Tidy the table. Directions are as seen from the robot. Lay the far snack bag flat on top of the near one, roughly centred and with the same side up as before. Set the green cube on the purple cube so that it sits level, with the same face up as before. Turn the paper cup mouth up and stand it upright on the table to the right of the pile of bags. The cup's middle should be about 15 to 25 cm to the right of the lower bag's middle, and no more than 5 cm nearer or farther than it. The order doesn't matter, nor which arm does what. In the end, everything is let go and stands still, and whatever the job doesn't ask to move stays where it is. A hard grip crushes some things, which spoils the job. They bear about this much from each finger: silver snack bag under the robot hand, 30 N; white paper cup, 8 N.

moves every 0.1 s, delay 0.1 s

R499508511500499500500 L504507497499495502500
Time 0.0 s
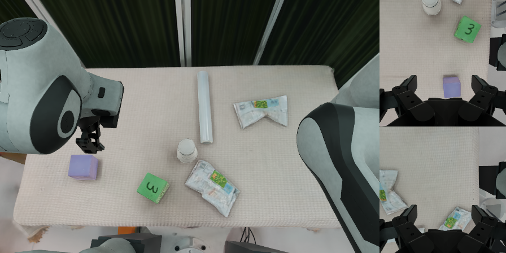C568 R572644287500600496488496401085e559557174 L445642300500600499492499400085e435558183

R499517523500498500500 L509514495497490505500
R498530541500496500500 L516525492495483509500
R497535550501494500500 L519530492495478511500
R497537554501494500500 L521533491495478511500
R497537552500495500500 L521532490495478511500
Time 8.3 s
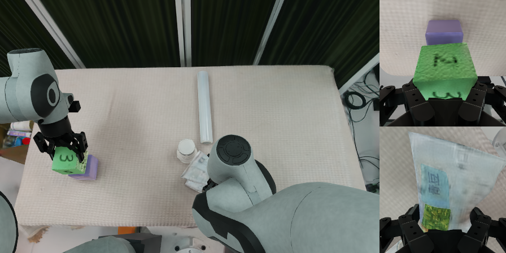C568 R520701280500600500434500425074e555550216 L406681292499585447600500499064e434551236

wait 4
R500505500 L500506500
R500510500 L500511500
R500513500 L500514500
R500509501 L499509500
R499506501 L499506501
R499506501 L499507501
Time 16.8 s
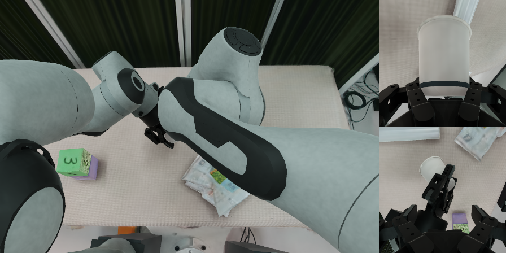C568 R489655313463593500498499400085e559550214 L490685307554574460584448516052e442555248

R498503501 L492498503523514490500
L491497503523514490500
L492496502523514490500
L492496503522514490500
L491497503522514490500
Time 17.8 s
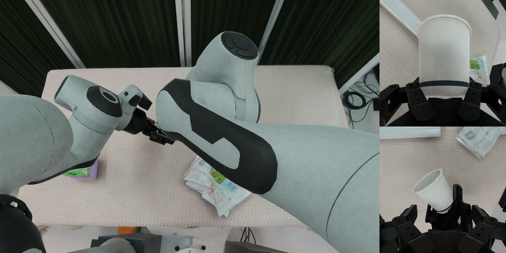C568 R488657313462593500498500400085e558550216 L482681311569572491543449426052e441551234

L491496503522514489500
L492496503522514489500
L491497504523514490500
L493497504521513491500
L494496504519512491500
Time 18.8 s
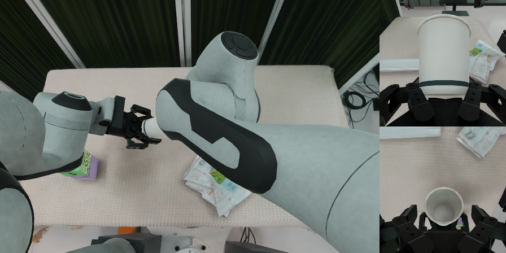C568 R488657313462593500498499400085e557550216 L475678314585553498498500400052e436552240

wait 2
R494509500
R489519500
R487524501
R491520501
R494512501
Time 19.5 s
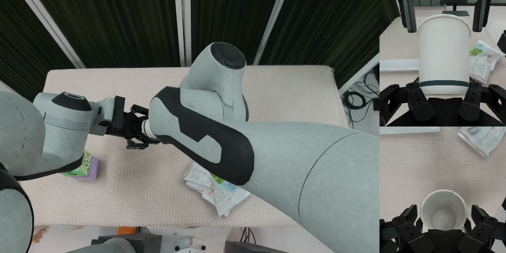C568 R484665313463593500498499400085e555551221 L475678314585553498498500400052e436552240

R496508500
R496508500
R497507500
R497507500
R497506500
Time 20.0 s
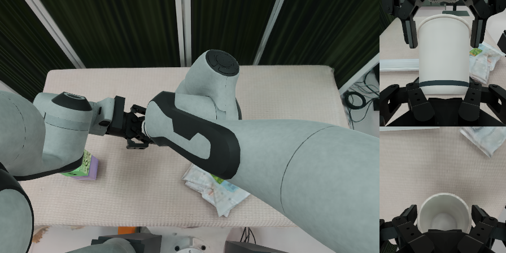C568 R482669313462593500498499400085e552552224 L475678314585553498498500400052e436552240

R497506500
R497507501
R497505501
R498502500
hold
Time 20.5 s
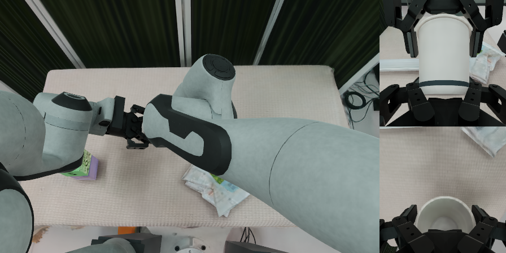C568 R481672314463593500498499400085e551553226 L475678314585553499498500400052e436552240

hold
hold
R500499499501500499483
R500499499501500499483
R501499499500501500486
hold
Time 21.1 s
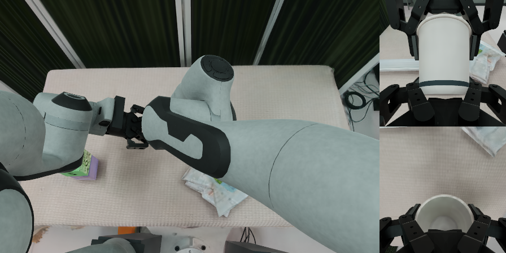C568 R480672313463593501498500400070e551552226 L475678314585553498498500400052e436552240

hold
hold
hold
L500500500500501500533
L500500500500501500533
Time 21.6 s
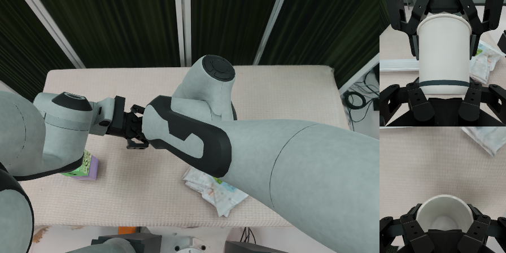C568 R481672314463593501498500400068e551552226 L475678313585553498498500400053e436552240

L500500500500500500530
L500500500500500499521
L500500500500500499512
hold
R509489498500501498500 L486492501
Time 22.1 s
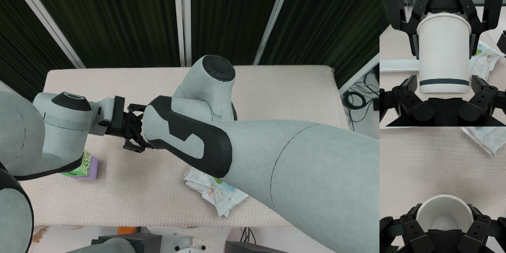C568 R481672313463593501498500400068e552552225 L475678313585552498498500400085e436552239

R518478496499502497500 L472483501
R541477487495507490500 L448473500500500506500
R557487480492511483500 L437472498500500512500
R563503477491513478500 L436476499500500518500
R558510477490514479500 L440483498499501520500
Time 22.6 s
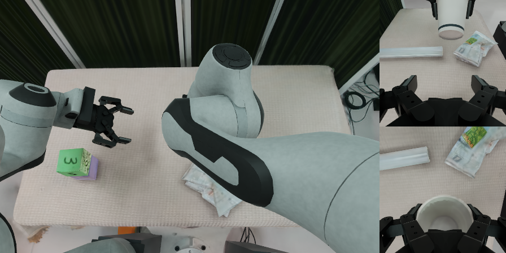C568 R500665307480598496484493402068e558550215 L452668314578563500499501400085e435550231

R558515477490515479500 L456490499499501516500
R559515478491515479500 L468491499499500511500
R558513477491514479500 L486497498499500505500
R557513476490514479500 L496499499
R557514477490514479500 L502500499
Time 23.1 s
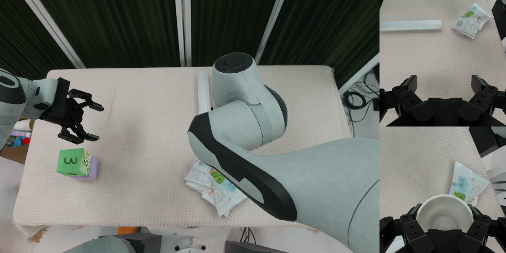C568 R532672294516596477453487413068e560550213 L434663314563578499498500400085e437549223

R557516478490514479500
R556518478490514479500
R556519479490514480500
R547526483492512483500
R539532487493510486500
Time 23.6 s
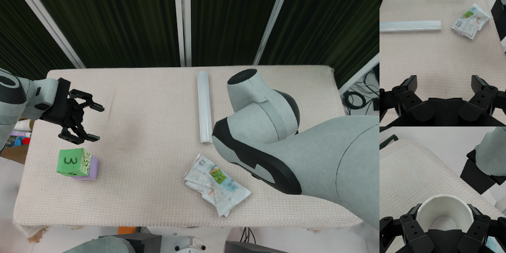C568 R563681281540578452427495432068e559551224 L434663314563578498498500400085e437549223

R521532493496505492500
R509528499499502497500
R500512502
R499502500
R499500501
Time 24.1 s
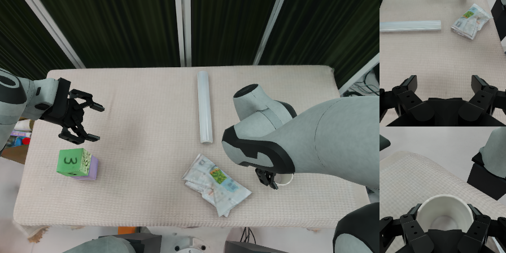C568 R572693277545571445422500437068e558555238 L435663314563578498498500400085e437549223

hold
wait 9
R500506500
R500511500
R500514500
R500508501
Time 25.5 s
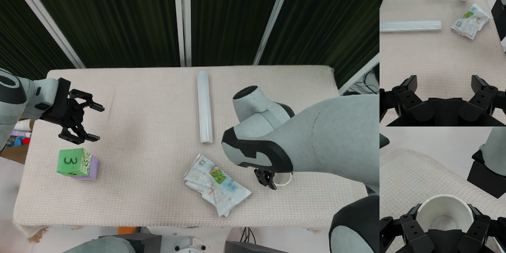C568 R571696277544571445422500437068e558556240 L435663314563578498498500400085e437549223

R500505501
R500505501
R501507500
R501508501
R501507501
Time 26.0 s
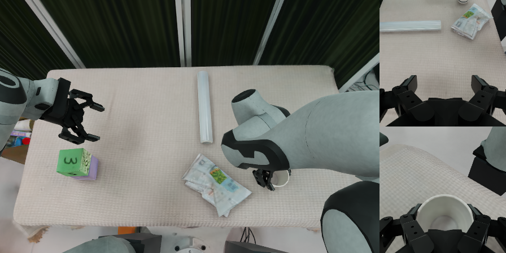C568 R571700277544571445422500437068e558558243 L435663314563578498498500400085e437549223

R500504501
R500502501
hold
hold
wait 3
R500500500499499500517
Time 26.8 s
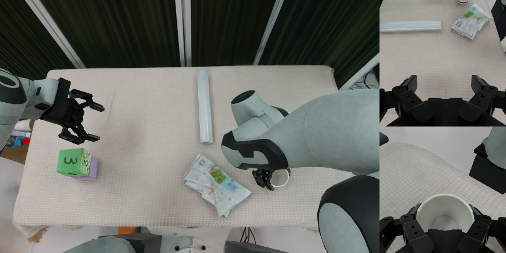C568 R571702277544571445422500437068e557558244 L435663314563578498498500400085e437549223

R500500500499499500517
R500499500500500500514
R500498500500500500506
R495489506
R489481512
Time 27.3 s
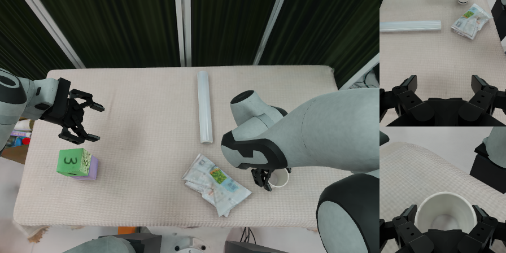C568 R571701278545571445423500437085e557558244 L435663314563578498498500400085e437549223

R481466522
R477457525
R483454519
R490456510
R497467502
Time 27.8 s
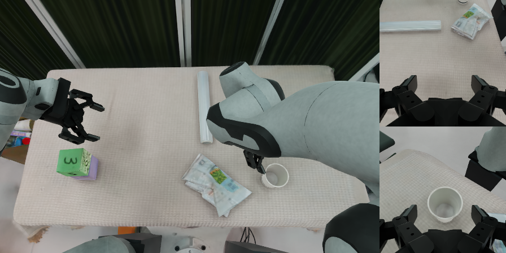C568 R563682288545571445423500437085e556556238 L435663314563578498498500400085e437549223

R497475502
R497489501
R498497500
hold
hold
